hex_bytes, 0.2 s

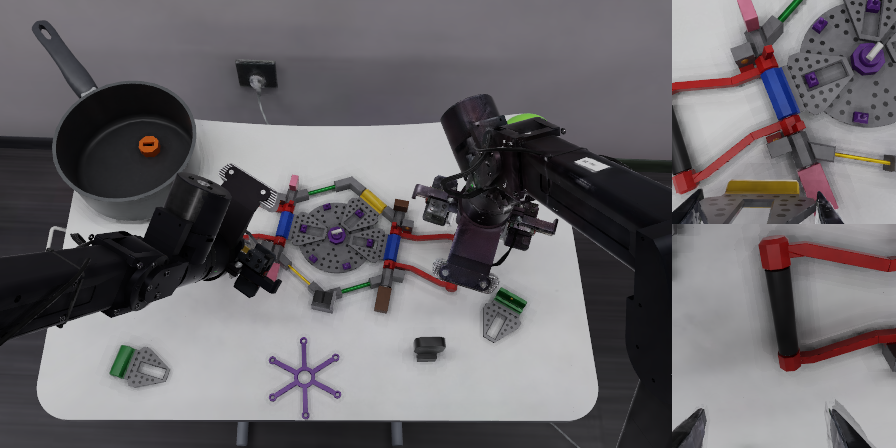R 193 769 356, 8 99 14, -94 3 33, 59. L -106 769 328, 31 82 47, 82 1 -57, 51. Camera 841, 1 91 42, 100 -2 0

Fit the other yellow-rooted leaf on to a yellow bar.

82C7497F18098AD84F5368538F18317AE806872DFF
